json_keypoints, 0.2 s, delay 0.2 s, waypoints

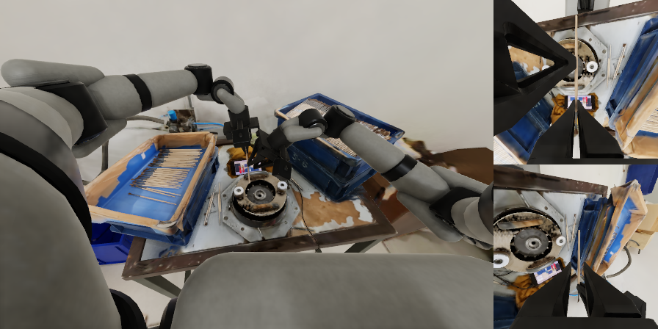R 420 44 247, -3 61 -79, -10 79 61, 20. L 485 66 246, -14 -16 -98, -7 99 -15, 4. Base. Camera 66 60 607, 70 1 -71, 1 -100 0
{"right": {"points": [424.1, -29.5, 342.1, 422.4, 28.2, 235.0, 418.6, 59.7, 259.5]}, "left": {"points": [501.9, 85.2, 363.0, 483.8, 77.5, 244.0, 485.5, 54.2, 247.6]}, "base": [0.0, 0.0, 0.000]}

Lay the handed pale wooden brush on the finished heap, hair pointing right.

{"right": {"points": [422.8, -26.0, 332.9, 421.3, 31.4, 225.5, 417.8, 63.9, 250.9]}, "left": {"points": [506.0, 75.3, 362.3, 488.1, 64.8, 243.7, 489.5, 45.1, 246.9]}, "base": [-0.1, -0.1, 0.000]}
